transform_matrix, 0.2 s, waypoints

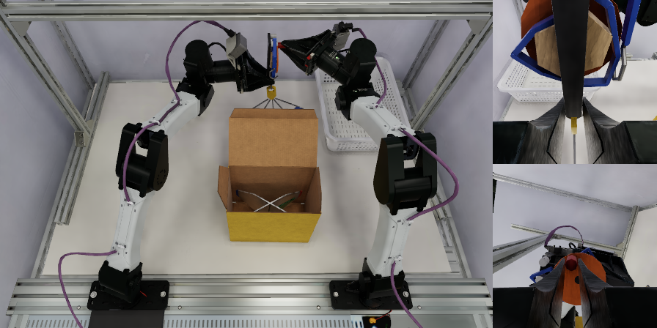R 536 -95 361, 66 74 14, 22 0 -98, 14. L 510 -57 278, 3 -100 9, -100 -3 -1, 18. Camera -167 1 954, 51 1 -86, 0 -100 -1
right matrix: 0.724 0.215 0.656 0.536 -0.671 -0.001 0.741 -0.095 0.160 -0.977 0.144 0.361; gripper: 0.014
left matrix: -0.010 -0.999 0.033 0.510 0.086 -0.033 -0.996 -0.057 0.996 -0.007 0.086 0.278; gripper: 0.018

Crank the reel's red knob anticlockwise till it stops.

right matrix: 0.741 0.280 0.611 0.505 -0.644 0.034 0.765 -0.094 0.193 -0.959 0.205 0.380; gripper: 0.000
left matrix: 0.036 -0.994 0.100 0.535 0.079 -0.097 -0.992 -0.051 0.996 0.044 0.076 0.260; gripper: 0.000
